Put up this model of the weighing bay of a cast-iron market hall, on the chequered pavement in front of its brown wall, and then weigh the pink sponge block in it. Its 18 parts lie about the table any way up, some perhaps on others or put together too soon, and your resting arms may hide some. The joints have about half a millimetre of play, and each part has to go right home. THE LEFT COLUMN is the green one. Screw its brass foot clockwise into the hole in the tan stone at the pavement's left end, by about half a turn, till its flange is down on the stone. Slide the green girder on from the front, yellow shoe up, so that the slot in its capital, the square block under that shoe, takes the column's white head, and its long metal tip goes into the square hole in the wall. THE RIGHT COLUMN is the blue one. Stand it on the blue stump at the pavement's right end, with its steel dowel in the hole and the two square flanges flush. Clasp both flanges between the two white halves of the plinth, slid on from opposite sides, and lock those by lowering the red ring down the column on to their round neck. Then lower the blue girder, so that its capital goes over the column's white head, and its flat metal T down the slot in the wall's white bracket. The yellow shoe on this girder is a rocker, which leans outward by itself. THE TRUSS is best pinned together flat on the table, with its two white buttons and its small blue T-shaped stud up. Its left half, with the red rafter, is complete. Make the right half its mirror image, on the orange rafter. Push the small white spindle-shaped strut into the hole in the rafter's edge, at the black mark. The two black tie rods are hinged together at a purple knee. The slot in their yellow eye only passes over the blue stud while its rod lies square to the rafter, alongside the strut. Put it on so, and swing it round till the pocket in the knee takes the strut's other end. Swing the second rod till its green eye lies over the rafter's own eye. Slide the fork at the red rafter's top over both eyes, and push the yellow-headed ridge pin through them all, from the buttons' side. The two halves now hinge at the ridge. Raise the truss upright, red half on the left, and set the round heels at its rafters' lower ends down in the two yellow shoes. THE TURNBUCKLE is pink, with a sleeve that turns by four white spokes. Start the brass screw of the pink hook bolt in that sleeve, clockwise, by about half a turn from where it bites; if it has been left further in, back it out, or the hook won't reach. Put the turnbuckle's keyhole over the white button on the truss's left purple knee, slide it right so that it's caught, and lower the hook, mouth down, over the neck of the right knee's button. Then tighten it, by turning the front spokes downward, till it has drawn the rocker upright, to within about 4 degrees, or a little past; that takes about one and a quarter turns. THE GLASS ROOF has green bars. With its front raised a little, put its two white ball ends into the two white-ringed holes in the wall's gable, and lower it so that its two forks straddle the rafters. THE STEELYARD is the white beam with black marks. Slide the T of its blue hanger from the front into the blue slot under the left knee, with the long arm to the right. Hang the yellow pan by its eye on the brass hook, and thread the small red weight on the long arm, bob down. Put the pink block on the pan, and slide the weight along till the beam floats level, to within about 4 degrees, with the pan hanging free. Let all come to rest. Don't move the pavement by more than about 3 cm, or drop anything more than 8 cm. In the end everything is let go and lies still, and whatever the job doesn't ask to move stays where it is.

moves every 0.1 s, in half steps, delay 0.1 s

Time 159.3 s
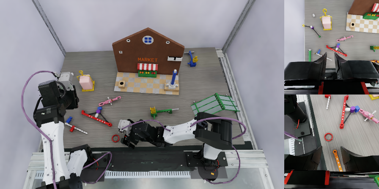C560 R469729320416549523526500597068 L415682354501565576600499500025

R452488494502488514500
R456492495502488514500
R458494495502488512500
R456492495502490512500
R459488496504490511500
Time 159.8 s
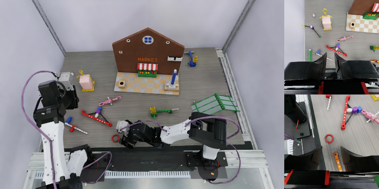C560 R467731321415549522525500597068 L415682354501565576600499500025

R463482497504490511500
R467480496504490511500
R469480495504490511500
R469480495502490512500
R469480495504490511500
